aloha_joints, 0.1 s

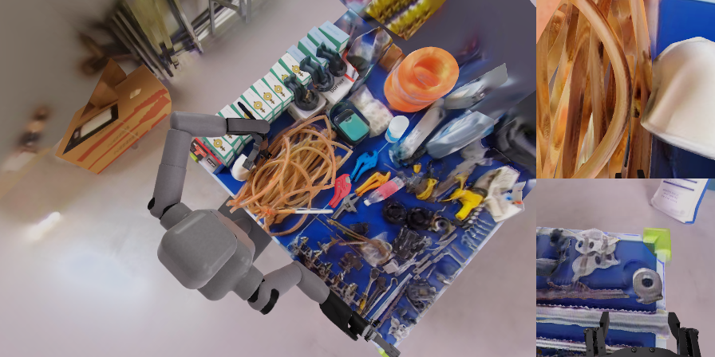R joints 19 24 85 -74 -16 52 -4, 108 -842 79, 0 -72 -70, -100 0 0, 70. L joints -92 31 126 -75 2 -40 -47, 422 138 64, -14 -20 -97, -21 96 -17, 18. Camera 231 -52 1217, 10 9 -99, 65 -76 0
[-1.614, 0.545, 2.200, -1.303, 0.032, -0.700, -0.820, 0.26, 0.328, 0.416, 1.485, -1.292, -0.275, 0.900, -0.063, 1.00]

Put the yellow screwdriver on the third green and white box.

[-1.575, 0.523, 2.188, -1.216, 0.094, -0.825, -0.756, 0.24, 0.328, 0.416, 1.485, -1.292, -0.275, 0.900, -0.063, 1.00]
